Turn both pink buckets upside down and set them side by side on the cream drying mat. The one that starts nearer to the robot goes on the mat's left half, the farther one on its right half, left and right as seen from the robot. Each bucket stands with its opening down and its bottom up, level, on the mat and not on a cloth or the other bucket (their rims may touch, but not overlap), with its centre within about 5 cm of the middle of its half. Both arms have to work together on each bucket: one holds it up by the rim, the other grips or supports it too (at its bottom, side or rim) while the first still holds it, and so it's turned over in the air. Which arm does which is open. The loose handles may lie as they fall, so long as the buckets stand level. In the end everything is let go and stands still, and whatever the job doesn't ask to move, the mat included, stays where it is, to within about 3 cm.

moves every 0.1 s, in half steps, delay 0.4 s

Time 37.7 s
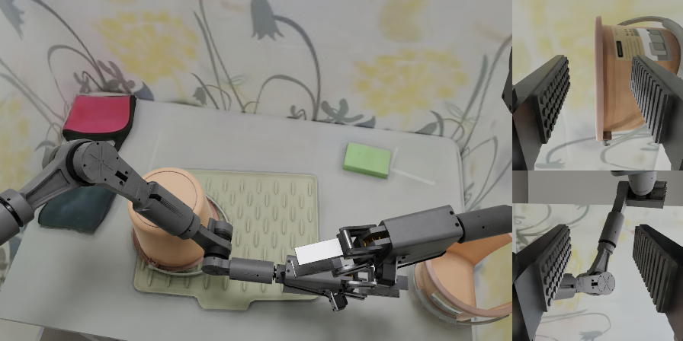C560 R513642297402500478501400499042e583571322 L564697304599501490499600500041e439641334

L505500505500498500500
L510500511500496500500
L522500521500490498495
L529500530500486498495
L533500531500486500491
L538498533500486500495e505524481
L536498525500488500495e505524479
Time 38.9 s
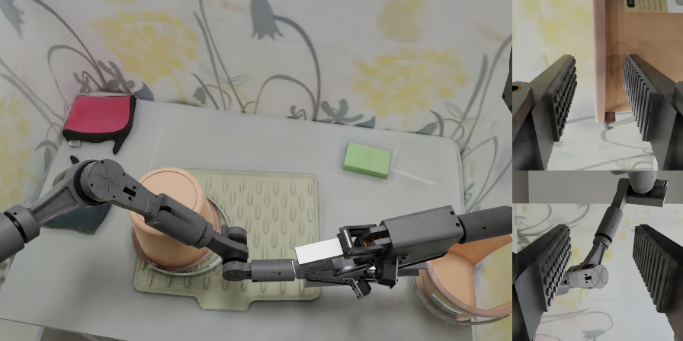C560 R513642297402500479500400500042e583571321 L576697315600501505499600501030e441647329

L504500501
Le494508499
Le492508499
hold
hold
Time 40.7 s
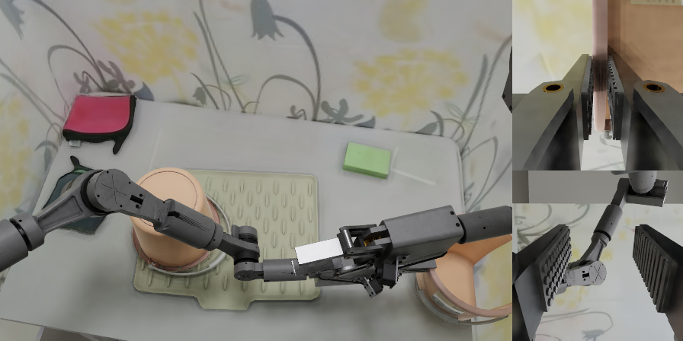C560 R513642297402500479500400500042e583571321 L579696315600501505499600500009e442648327

R500480500 L460470502
R500480500 L454460505e448488541
R500484500 L450450506e444482543
R500488500 L449436512
R500492500 L452428514
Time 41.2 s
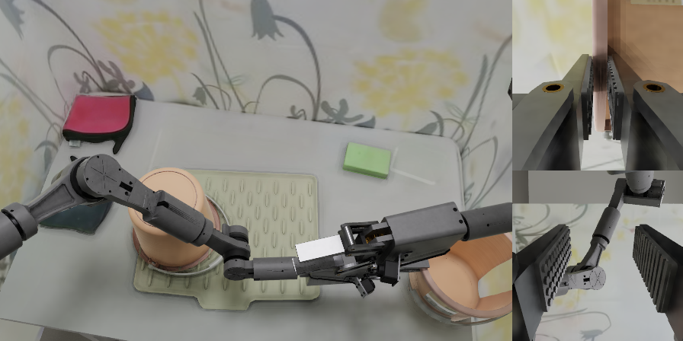C560 R513638297402500479500400500042e583568320 L573692314600501505499600501009e437645333

L448420516
L444420517
L446430519
L452442518
L466460513e473462520
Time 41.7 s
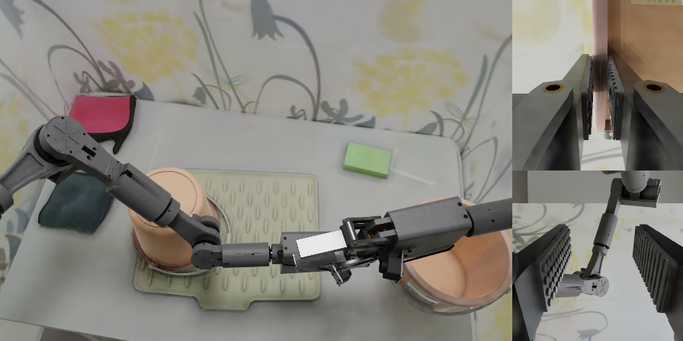C560 R513636297402500479500400499042e583565319 L559676316600501505499600500009e423637344

L477474510e484470513
L490488504
L498496500
hold
hold
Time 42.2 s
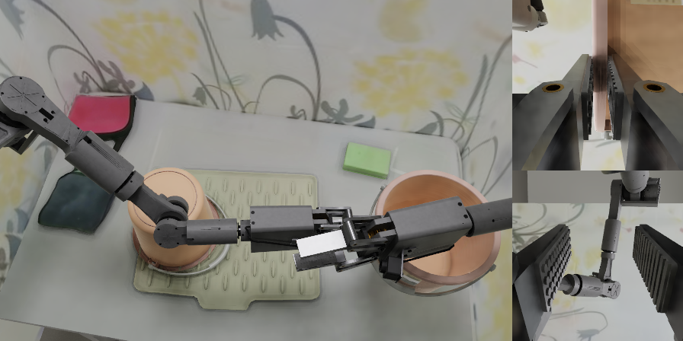C560 R513636297402500479500400499042e583565319 L549663320600501505499600500009e413627351

hold
L498500502e500498500
L493506509502498498492e504494501
L489512518506498497492e508486501
L482518525508498497492e511478502
L474518530511500494492e515472504
L467516536513502494492e517464503
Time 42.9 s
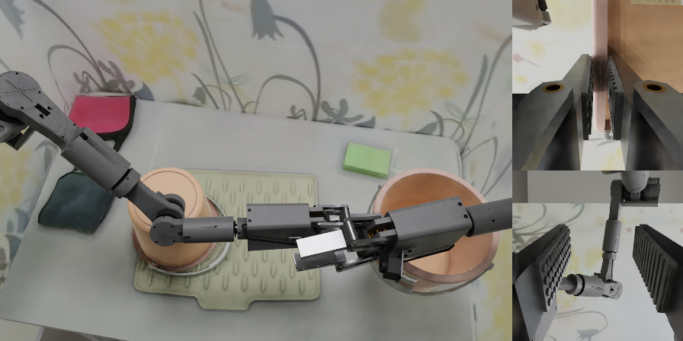C560 R513636297402500479500400500042e583565319 L548662321600500506500600501009e413625351

L460512539513502492492e519460503
L449506538513506490492e521458503
L439502536515512492492e520452501
L431494535515516492492e520448501
L420486533513520492492e520448499
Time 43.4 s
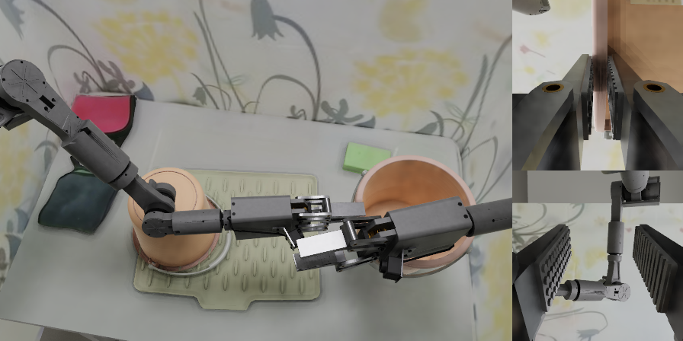C560 R513636297402500479500400500042e583565319 L540666329600493506506599510009e417617352

L411482526510524496492e518448499
L404474523508528499492e516446498
L398466522504530501492e515448496
L394462519501530506492e513446494
L391458515500530510492e511448494
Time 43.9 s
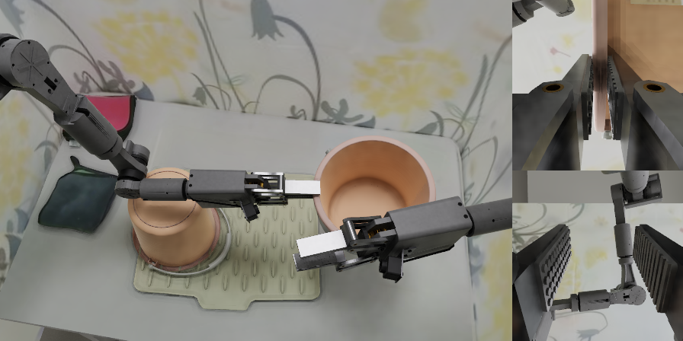C560 R513636297402500479500400500042e583565319 L520663337598485488517597517009e422605352

L393452513498528514492e509450493
L397448512495524517492e507452493
L405446511493522517492e505458493
L414448509493518517492e503464493
L428450505492514515492e503468493
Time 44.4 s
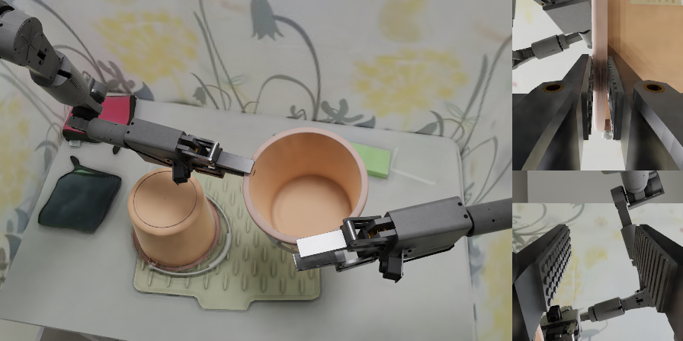C560 R513636297402500479500400500042e583565319 L492652340592490461515598511009e425593351

L444458503494512513492e501474494
L460468502496508511492e501482496
L476482504497504507492e502490498
L490494502e500498500
hold
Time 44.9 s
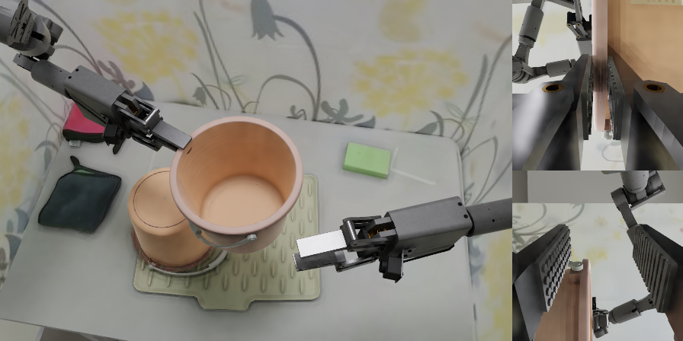C560 R513636297402500479500400500042e583565319 L471639342585499447502600502009e426584349

hold
hold
hold
R500500512500502500500
R499500522500506500500
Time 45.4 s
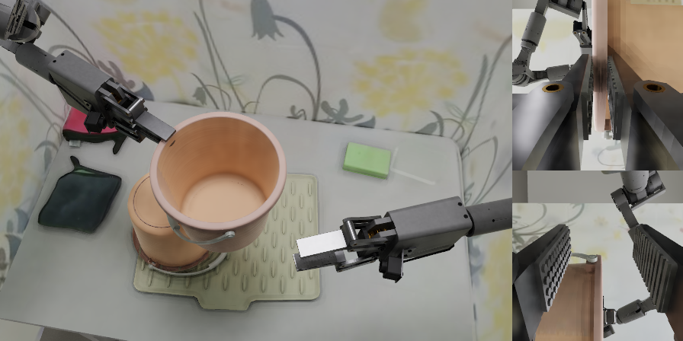C560 R513636297402500479500400500042e583564319 L468636342584501446499600500009e426582349

R503500544500510500500
R506500564500514500500
R509502586502520502500
R512502599500524502500e538500498
R510500588500522500500e536498498
R510498575502518500500
R508500551500512500500
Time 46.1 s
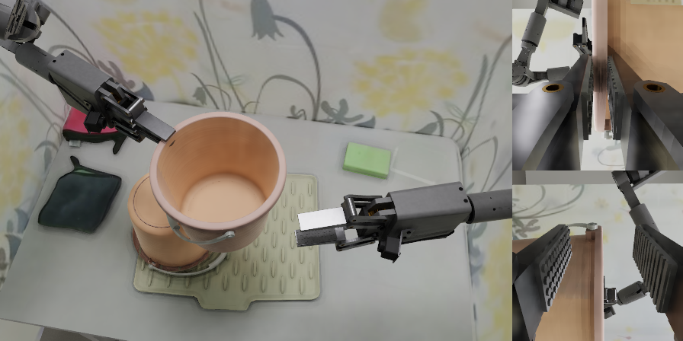C560 R514636310401500490500400500042e585564319 L468636342584501446499600500009e426582349

R507500533500508500500
R502500514
R501500504
hold
hold
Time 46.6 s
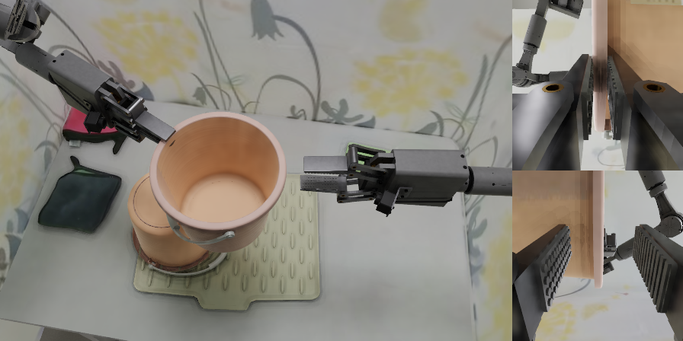C560 R516636328400500504500400500042e590564318 L468636342584501446499600500009e426582349

R494500501500500500496
R488500502
R478500501500500500491
R470502501500500500493
R468502501500498500494
R470500501
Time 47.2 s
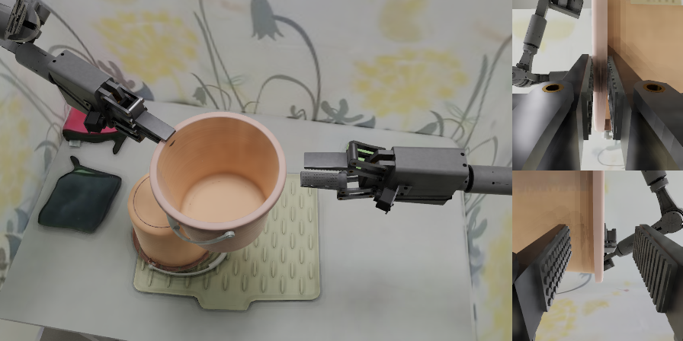C560 R516636329400500505500400500039e590564318 L468636342584501446499600500009e426582349

R480500499
R488500500
R494500501500500500470
R498498500500500500470
R500498500500500500481
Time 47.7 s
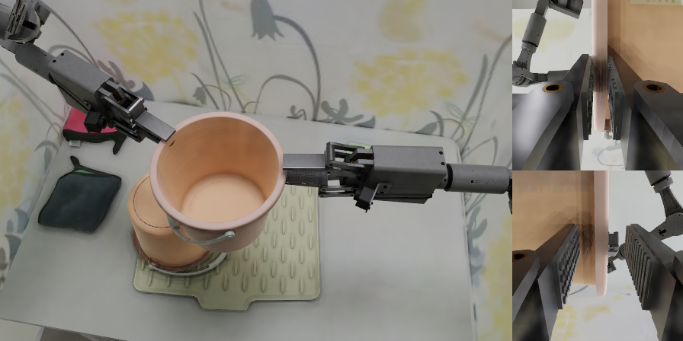C560 R508636329400500505500400500030e586564319 L468636342584501446499600500009e426582349

R500500500500500500492
R500500500500502500492
R500500500500500500492
hold
hold
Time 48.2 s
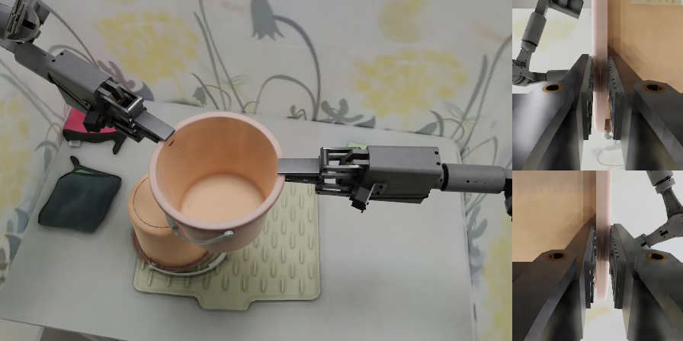C560 R508636329400500505500400500009e585564318 L468636342584501446499600500009e426582349

hold
hold
R500504500506500499492 L500506500506500497492
R500510500512500496492 L500510500514500496492
R500522502527500492492 L500522502527500492492
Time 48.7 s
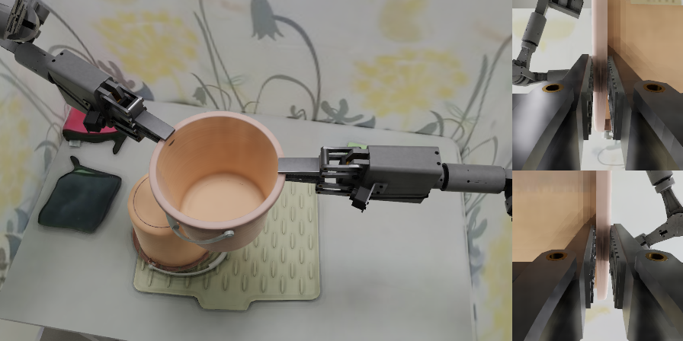C560 R508636329400500505500400499009e585564318 L468636342584501446499600500009e426582349

R501532504541500488492 L501530504541500488492
R504542512556500481492 L504544512556500481492
R505550519567500477492 L507552517567500477492
R509552531579500475492e502500500 L509554529577500476492
R512552541585500472492e506500501 L512554539585500474492
R516542552585502472492 L515546546587500472492
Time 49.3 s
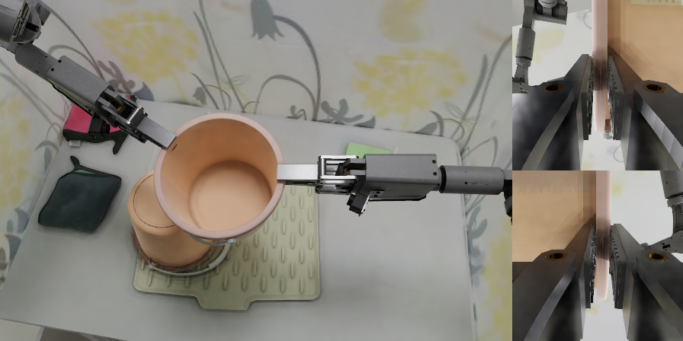C560 R508643330401508506490406468009e584564319 L468643343584509447509594532009e428583349

R517534556585502472492 L517538554585500472492
R520524560585500472492 L518526560585500472492
R520514564585500472492 L520516562585500472492
R520500566585500472492e504498499 L520502564587500472492
R520490564585500472492e506498499 L520492564587500474492
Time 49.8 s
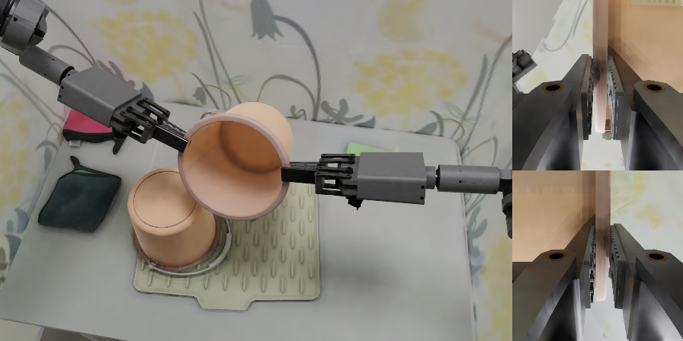C560 R512656342405524521471462412009e583564318 L471656355589525461528538588009e431585348

R520474562587502472492 L520480560587500474492
R519466558585502472492 L519470558587502472492
R516456548585500472492 L516458550585502472492
R513448545585500472492 L513452545587500472492
R509446533579500475492 L509448533581500473492
